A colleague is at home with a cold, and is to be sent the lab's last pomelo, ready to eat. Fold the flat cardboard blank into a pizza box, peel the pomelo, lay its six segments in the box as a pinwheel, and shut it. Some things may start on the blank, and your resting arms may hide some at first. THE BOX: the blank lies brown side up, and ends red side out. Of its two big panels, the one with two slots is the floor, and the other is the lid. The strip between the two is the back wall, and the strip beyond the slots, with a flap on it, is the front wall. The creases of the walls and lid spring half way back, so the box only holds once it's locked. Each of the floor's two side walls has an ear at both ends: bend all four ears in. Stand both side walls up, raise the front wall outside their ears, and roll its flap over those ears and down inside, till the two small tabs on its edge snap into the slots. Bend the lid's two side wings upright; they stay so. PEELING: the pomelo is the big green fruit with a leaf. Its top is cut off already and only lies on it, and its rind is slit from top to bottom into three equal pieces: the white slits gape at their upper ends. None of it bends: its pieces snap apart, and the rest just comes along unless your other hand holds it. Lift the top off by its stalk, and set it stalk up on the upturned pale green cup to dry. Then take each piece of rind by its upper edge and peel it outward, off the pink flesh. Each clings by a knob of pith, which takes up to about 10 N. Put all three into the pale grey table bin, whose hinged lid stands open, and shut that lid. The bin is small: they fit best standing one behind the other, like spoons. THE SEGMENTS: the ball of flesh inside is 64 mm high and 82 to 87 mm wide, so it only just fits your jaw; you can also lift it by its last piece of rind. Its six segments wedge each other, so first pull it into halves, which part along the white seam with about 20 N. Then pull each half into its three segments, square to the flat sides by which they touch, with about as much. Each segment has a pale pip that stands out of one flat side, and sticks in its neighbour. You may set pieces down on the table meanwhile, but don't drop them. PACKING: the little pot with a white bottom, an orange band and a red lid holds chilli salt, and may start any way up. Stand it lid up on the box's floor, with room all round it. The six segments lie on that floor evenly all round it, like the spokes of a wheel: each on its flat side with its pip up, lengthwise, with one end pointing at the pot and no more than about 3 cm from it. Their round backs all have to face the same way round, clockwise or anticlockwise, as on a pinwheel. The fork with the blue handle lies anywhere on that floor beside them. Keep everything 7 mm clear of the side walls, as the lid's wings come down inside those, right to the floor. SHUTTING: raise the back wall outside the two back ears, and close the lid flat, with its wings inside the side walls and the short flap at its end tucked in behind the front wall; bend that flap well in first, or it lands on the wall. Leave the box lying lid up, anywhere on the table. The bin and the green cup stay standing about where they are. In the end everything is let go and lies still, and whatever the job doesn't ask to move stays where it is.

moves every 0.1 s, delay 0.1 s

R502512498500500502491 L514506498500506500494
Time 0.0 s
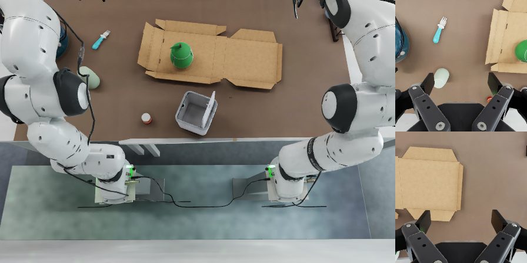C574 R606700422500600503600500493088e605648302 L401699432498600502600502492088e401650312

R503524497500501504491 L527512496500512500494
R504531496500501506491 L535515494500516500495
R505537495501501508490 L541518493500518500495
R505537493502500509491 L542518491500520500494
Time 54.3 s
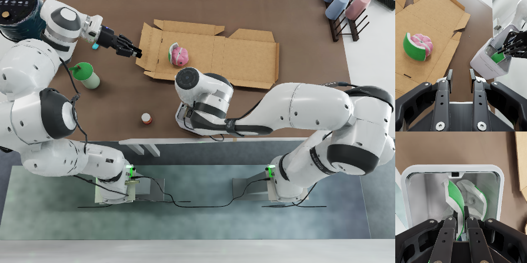C574 R497756343506599514537485592011e595646286 L442730394583554483518447417037e397646296

R501526500 L510496518477492488507
R500521500 L509495518477492488514
R500518501 L509495517477492488507
R500512501 L508495517477491488514
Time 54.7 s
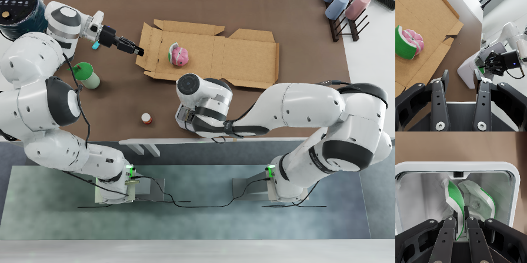C574 R498762342506599513537485592011e593647288 L445729395587543478518429432048e398648303

R500507501 L508496518477491488507
R500503502 L507496518477491488514
L507496518476491487507
R500500502501500500514 L507496518476491487515
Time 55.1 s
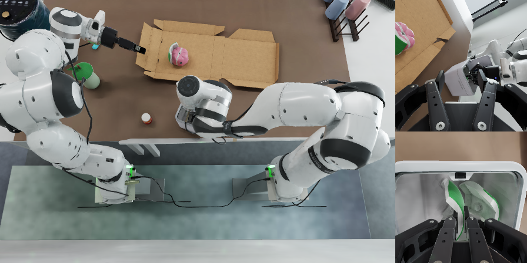C574 R498765342506599513537485592011e592647289 L447728395593530477516413453062e398649309

R500500501501500500512 L506496518477491487507
R500500501501500500512 L506496518477491488514
L506496517477491488507
R500485501 L505497515479491488514
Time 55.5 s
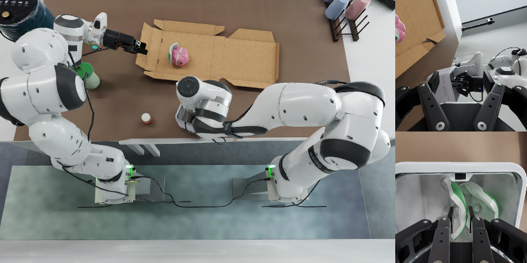C574 R497765342506599514537485592023e592647289 L450727397597515479510403480081e399651314

R500470501 L504497513482492489507
R500456502 L503498512484492490507
R502456500 L502498512488493492500
R504451500 L500498512493494493500
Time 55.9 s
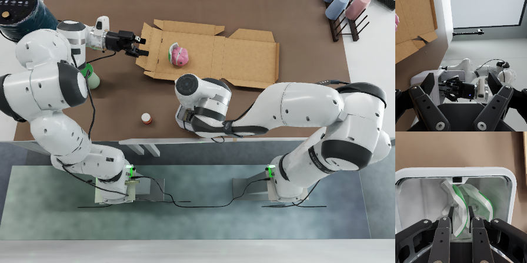C574 R496759344506599516537484591023e593647288 L452726398598506482505400496088e399652316

R505450499498497499500 L499498512497496494500
R505446499496496500500 L499498511499496495500
R504456497496496500500 L499499512499496495500
R507468511493491500500 L499499512499496495500
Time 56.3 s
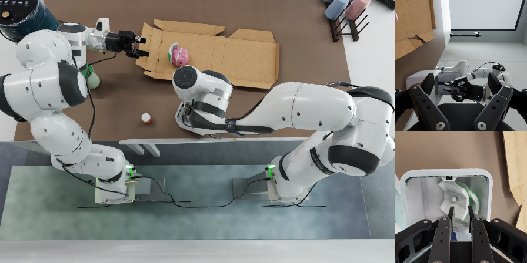C574 R496745345506598517537482591023e596646285 L452726398598504483504400500088e399652316

R510479524491485500500 L499499512499496495500
R511486529490483500500 L499499512499497495500
R511489535489482501505 L498499511500497496500
R508491536489480501505 L498499512500497496500
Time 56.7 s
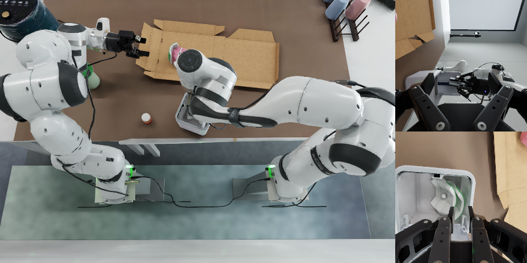C574 R499740354504599514525485596023e597646286 L452726398598504483504400500088e399652316

R504493531489481501505 L498499512500497496500
R500495534489480501500 L498499512500497496500
R497495536489479500500 L498499512500497496500
R495495532490481500500 L498499512500497496500
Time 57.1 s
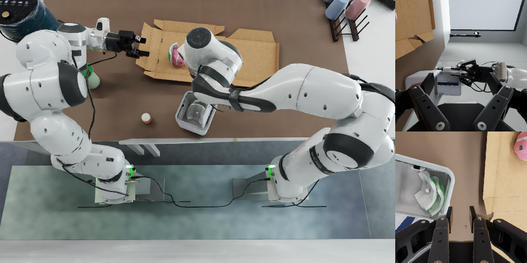C574 R502739366501600509507491599027e595647290 L452726398599503484503400500088e399652317

R488496534491480501500 L499500510500497496500
R481497535493478501500 L500502507500498497500
R479497530494480501500 L501502505
R475498531495479501500 L501501503
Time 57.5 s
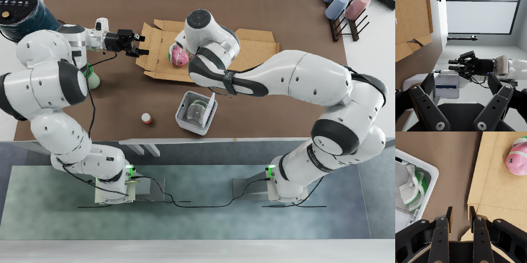C574 R500739378500600506489494599027e590648298 L451726400599500486501400501088e398652317

R472498533496479501500 L501500503
R473497532497479501500 L501499502
R472497535498479500500 L501499502
R472498537498478500500 L501499502
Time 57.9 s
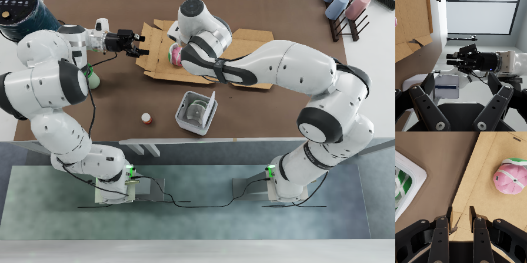C574 R493740386498600506473493596027e584651305 L451726400599500486500400502088e398653318

R474497536499479499500 L501499502
R474498538499478499500 L501499502
R473498540500478499500 L501500502
R475498538500479499500
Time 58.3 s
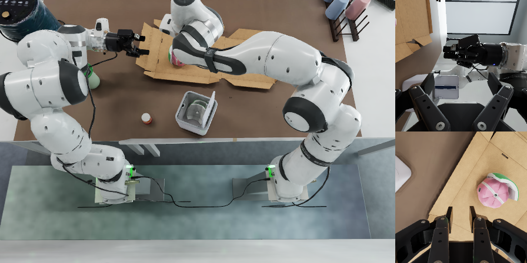C574 R485740398495600507454492588027e577657314 L451726400599500486500400501088e398653318

R474498539501478499500
R473498540501477499500
R474497537501478499500
R472498537500477499500
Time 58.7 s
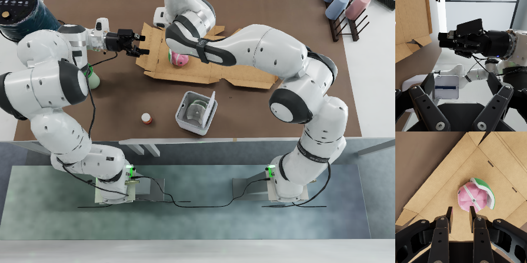C574 R479741408494599509440489579027e571663321 L451726401599500486500400501088e398653318

R470500539500476499500
R473500534500479500500
R476511530499477500500
R480519524499476500500
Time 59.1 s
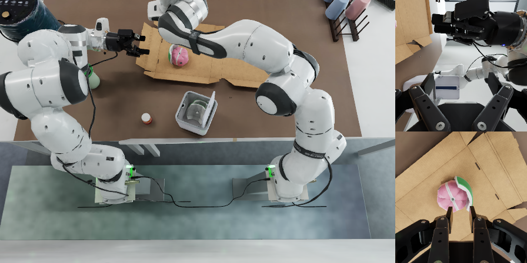C574 R472742420492599509425488565027e564674331 L451726401599500486500400500088e398653318

R484518516499478499500
R488518509498481499500
R492515502498484499500
R494512499498486500500
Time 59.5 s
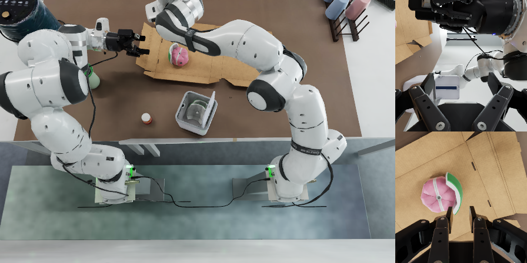C574 R468750425491599507415489552027e561682336 L451726401599500486500400500088e398653318

R496509497498487500500
R496507498499488500500
R496506498499489500500
R495506498499490500500
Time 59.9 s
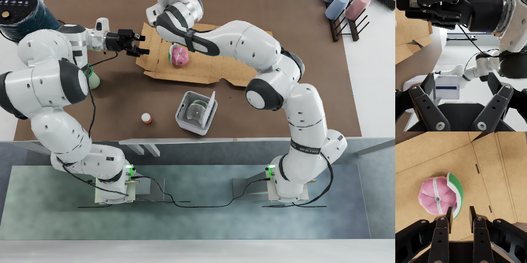C574 R469754425491600505412490546027e561684337 L451726401599500486500400500088e398653318

R495507498500490500500
R494507498500490501500
R495505498500491501500
R496502497499493501500
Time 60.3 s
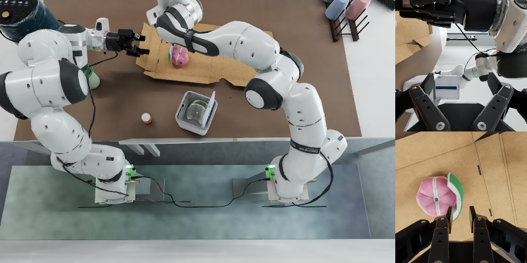C574 R468756425491600504410490542027e560685338 L451726401599500486500400500088e398653318

R497500496499494500500
R497498496500494500500
R496498496500494500500
R496498496500494500500
R497498496500494500500
R497498496500494500500
R497498496500495500500
R497504496500495500500
R497509496499495500500
R497515496499495499500
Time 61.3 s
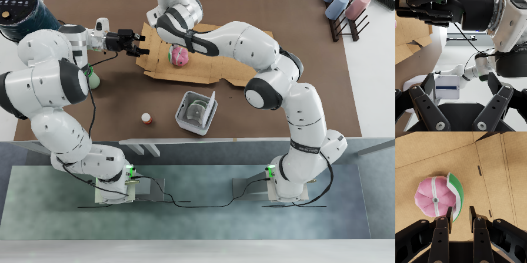C574 R468758425491599504409490541027e560685338 L451726401599500486500400500088e398653318

R498518496499495499500
R497519497500495499505
R497518496500495500505
R498517496500495499505
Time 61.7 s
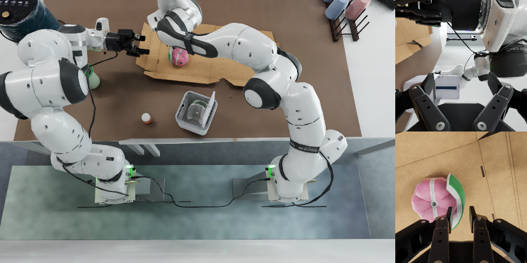C574 R468764425492600503409491541032e560687339 L451726401599500486500400500088e398653318

R499517495500495499500
R499511496500495499500
R498505496500495500500
R498500497500496500500
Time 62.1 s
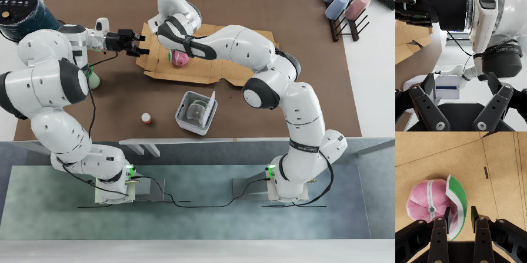C574 R468768425492600503409491540033e560688340 L451726401599500486500400500088e398653318

R499499496500496500500
R499499496500496500467
R499499496500496500467
R499499496499496500468
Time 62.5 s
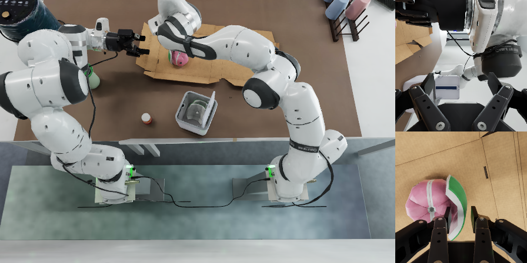C574 R468768425492600504409491541024e560688340 L451726401599500486500400500088e398653318

R499500495499496500484
R500499495499496499490
R500500495499496499490
R500500495499496499490
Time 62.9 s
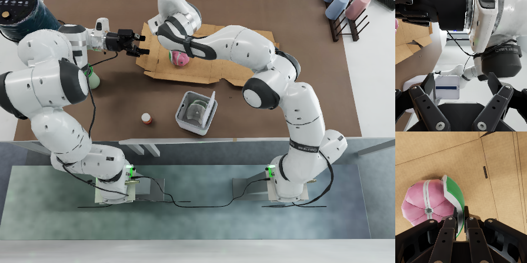C574 R468768425492600504409491540011e560688340 L451726401599500486500400500088e398653318

R500500495499496499490
R500500495499496499490
R500500495499496499490
R500499495499496499490
R500500495
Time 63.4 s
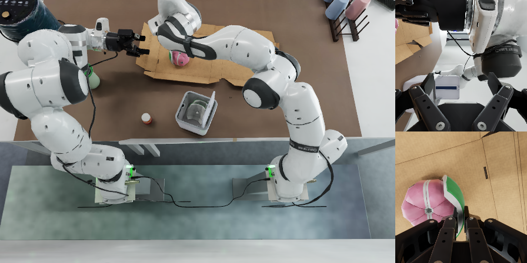C574 R468768425492600504408491538011e560688340 L451726401599500486500400500088e398653318

R500499496
R500499496
R500499496
R500492497
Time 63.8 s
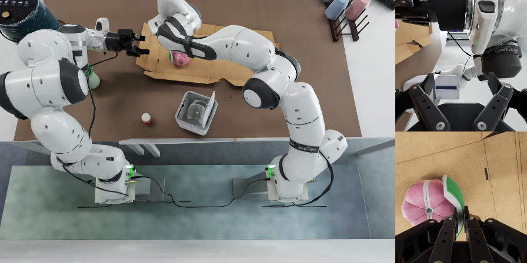C574 R468768425492600504407491537011e559688340 L451726401599500486500400500088e398653318

R500484497
R500477497
R500470499
R500463501500508501490
R500459501500517501490
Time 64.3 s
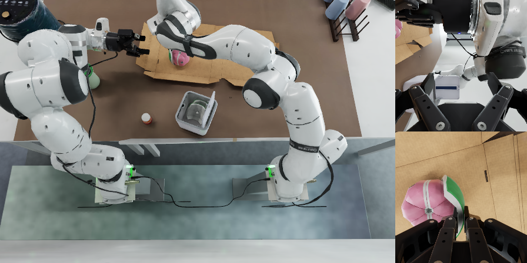C574 R468764424493600502407492537011e560687339 L451726401599500486500400500088e398653318

R500457500500524502490
R500456499500528502490
R500457497500529502490
R500458496500529501490
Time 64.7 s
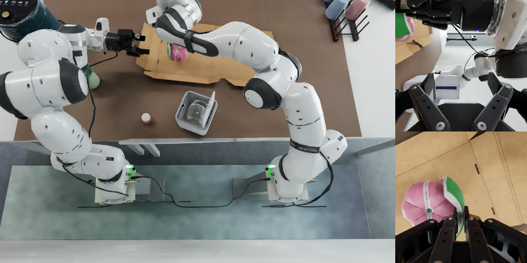C574 R468756425492600504417491555011e560686338 L451726401599500486500400500088e398653318

R502460495500530501490
R503461495500530501490
R506464493499530501490
R510465491498530502490
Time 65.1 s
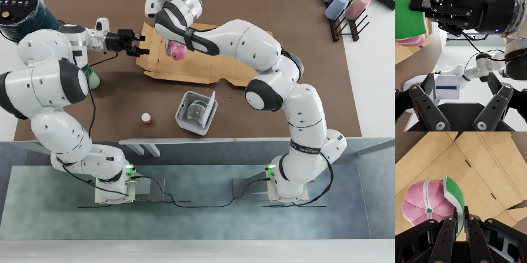C574 R469747425493600507437490577011e560683336 L451726401599500486500400500088e398653318

R514468489498530502490
R518470487498530502490
R523473484497530501490
R526475481496530501490
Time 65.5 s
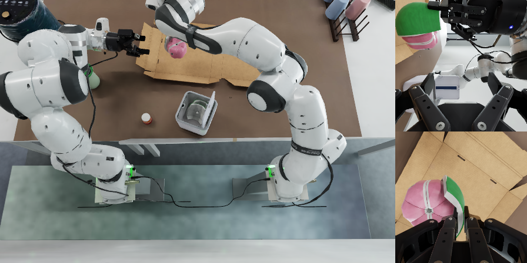C574 R473741424495599508461490592011e562679334 L451726401599500486500400500088e398653318

R528476479496531501490
R529477478496531501490
R530478478496531501490
R530478477496530501490
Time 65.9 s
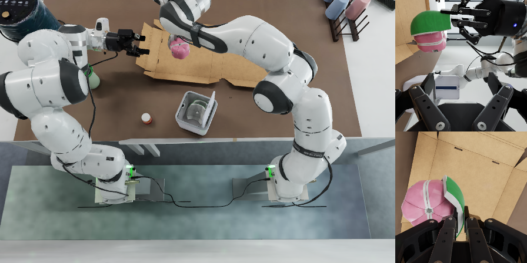C574 R481737421498600507488493599011e566672330 L451726401599500486500400500088e398653318

R530478478496530501490
R530477478496531502490
R529477478496531502490
R529477478496531502490
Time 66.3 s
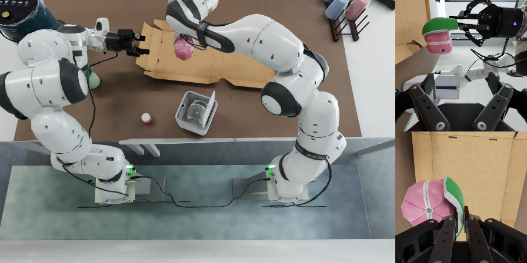C574 R488733418500600506512495599011e569667326 L451726401599500486500400500088e398653318

R528477478497531502490
R528478478497531502490
R527478477497531503490
R526478476497531503490
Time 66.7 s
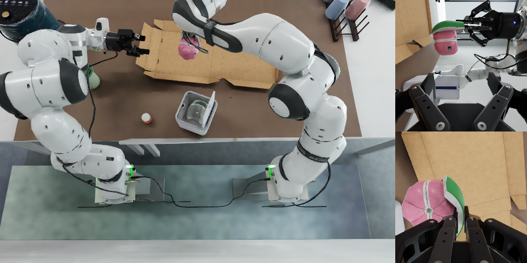C574 R497729415502600504542496590011e574662322 L451726401599500486500400500088e398653318

R525478474497531503490
R523478472498531502490
R521479470498530502490 L514500498
R520479469499530502490 L528500496
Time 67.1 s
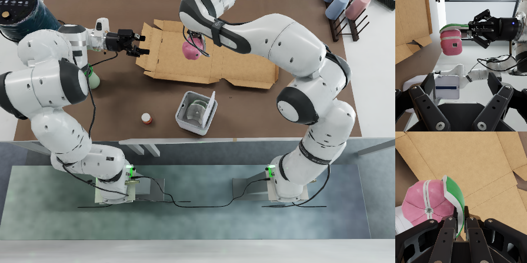C574 R503726411504600502563496577010e578658317 L452726401599500486500400500088e399653318

R519480468499531502490 L542500495
R519480468500531501490 L550500494
R519480467500531501490 L552501494
R519481469501529500490 L548500494
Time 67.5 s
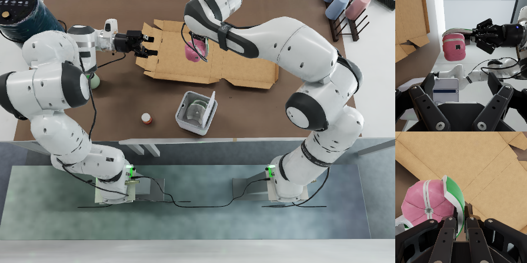C574 R508722402506600501584495554010e582654311 L464726398599499485499400500088e401652316

R515484476501522501490 L534501497
R515485479501520500490 L528501498
R514486482501518500490 L524501500
R514486484502518500490 L524501501
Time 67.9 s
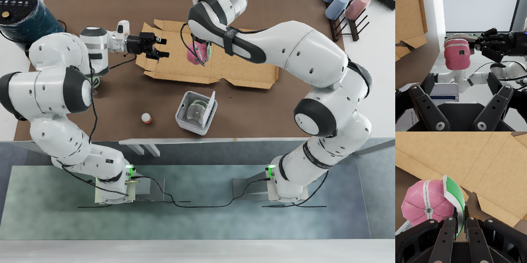C574 R511720396507600499593494537010e586651307 L474726397599499485499400500088e403651314

R512486486502516500490 L523501500
R511487489502512500490 L518501501
R511487489502512500490 L511500502
R510487489502512501490 L506500503
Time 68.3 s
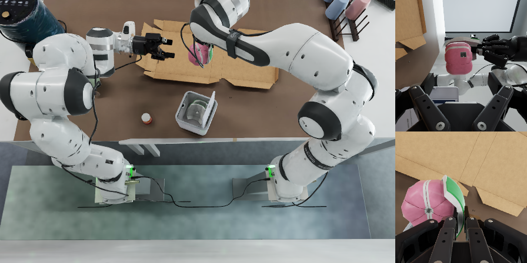C574 R513719394508600499596492528010e587650305 L479726396599499485499400500088e404651314

R510487488502513501490 L504500503
R511486488502513500490 L504500503
R511486487502513500490 L504501503
R510486488501512500490 L504501504
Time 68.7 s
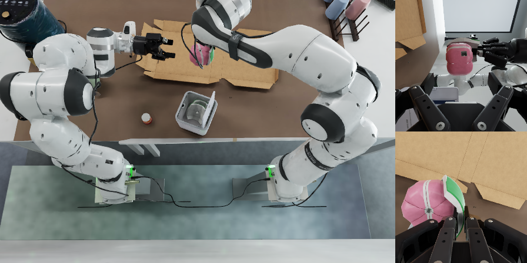C574 R514719392509600499598491519010e589650303 L479726396599499485499400500088e404651313

R508487490501509501490 L504501504
R507489493501507501490 L504501504
R506490495502505501490 L504501504
R505490495502505501490 L504501504
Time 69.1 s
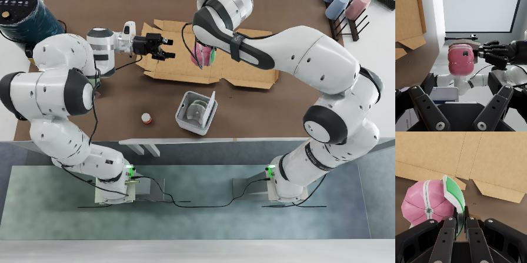C574 R516718390510600499599491514010e589649302 L479726396599499485499400500088e404651313

R505490496502505502490 L504500502
R504489496502504502490 L503500501
R504489496502504502490
R504489496502504502490
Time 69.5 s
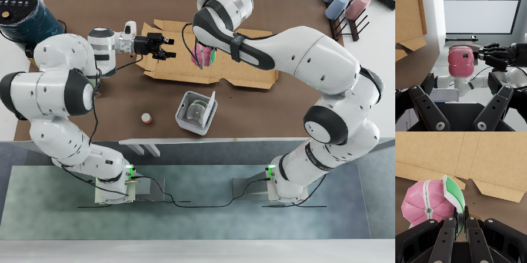C574 R516718390510599499599490513010e590649302 L480726396599500486500400500088e404651313

R503490497501504502490
R503490497501504502490
R503490497501504502490
R503490497501504502490
R503490497501504502490
R503491497501503502490
R502493496
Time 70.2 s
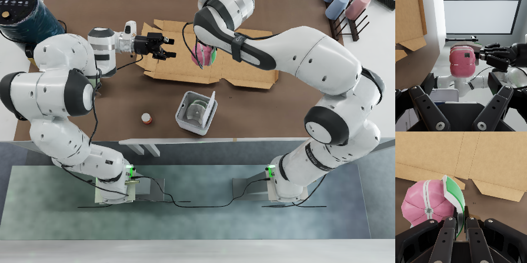C574 R516717390509600499599491511010e590649301 L480726397599500486500400500088e404651313

R501496496
R500499497
R499501498
R499501498
